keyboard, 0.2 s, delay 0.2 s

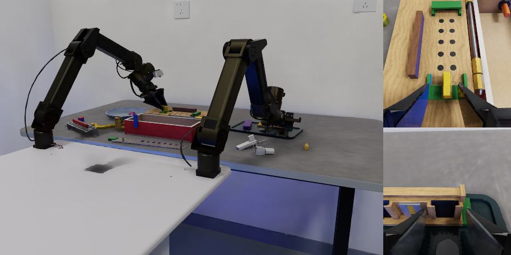R 354 339 1323, 46 42 78, 86 0 -51, 45. L -123 287 1425, 65 71 -28, -41 1 -91, 33. Camera 371, 0 26 97, 100 1 0

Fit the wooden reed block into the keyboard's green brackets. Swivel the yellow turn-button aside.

R> w1 L> a1
